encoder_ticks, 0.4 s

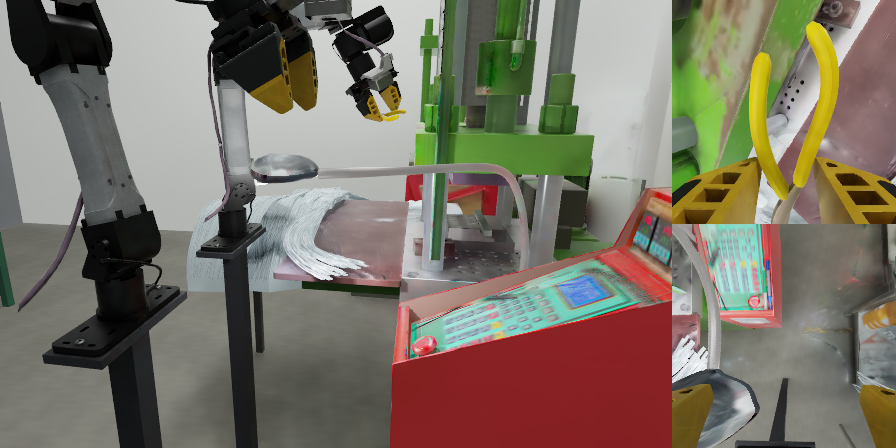R joints -13 76 97 -84 -7 -11, 269 -241 301, 46 2 -89, -1 -100 -2, 94. L joints 26 88 99 -74 14 87, 329 321 276, 50 0 -86, -77 -44 -45, 33. Camera 398 -724 298, -17 95 -26, 98 17 0
1898,2913,3154,1087,1972,1928,94,2349,3049,3178,1205,2202,3037,33

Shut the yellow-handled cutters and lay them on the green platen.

1898,2913,3154,1087,1972,1928,94,2342,3189,3390,1156,2278,3263,0
